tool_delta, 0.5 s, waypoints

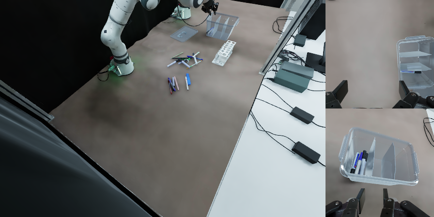R 388 607 1353, 52 79 33, 81 -34 -47, 34. L 670 384 1560, 3 100 6, -61 7 -79, 88. Camera 862, -5 83 55, 100 6 0

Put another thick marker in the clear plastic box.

R327479410531475435501
